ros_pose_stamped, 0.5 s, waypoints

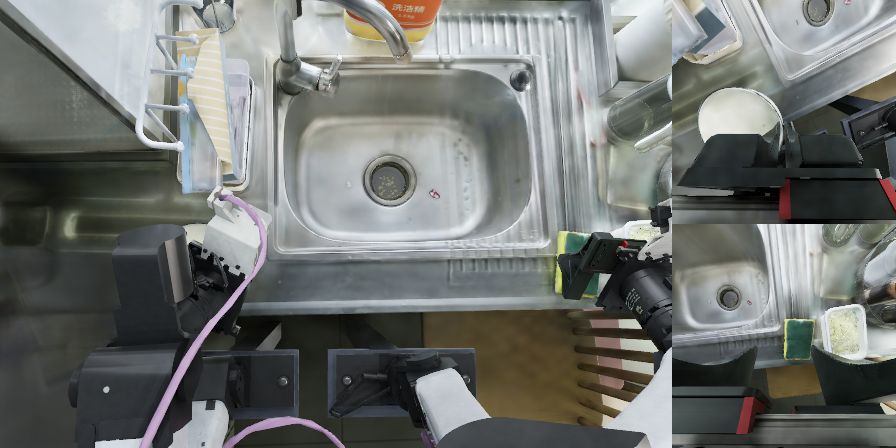R 172 -387 106, 68 -6 -74, -8 -100 1, 87. L 141 107 100, 43 -27 -86, -44 -90 6, 6. Camera 141 0 698, 13 -5 -99, 0 -100 5
right_pose: {position: {x: 0.1722, y: -0.3870, z: 0.1064}, orientation: {x: 0.931, y: -0.034, z: 0.363, w: 0.017}}
right_gripper: {position: 0.0866}
left_pose: {position: {x: 0.1407, y: 0.1070, z: 0.1005}, orientation: {x: 0.942, y: -0.211, z: 0.246, w: 0.087}}
left_gripper: {position: 0.0060}

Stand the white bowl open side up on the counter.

right_pose: {position: {x: 0.1588, y: -0.4060, z: 0.0779}, orientation: {x: 0.937, y: -0.075, z: 0.339, w: 0.037}}
right_gripper: {position: 0.0868}
left_pose: {position: {x: 0.1533, y: 0.1270, z: 0.0872}, orientation: {x: 0.939, y: -0.228, z: 0.258, w: 0.022}}
left_gripper: {position: 0.0000}
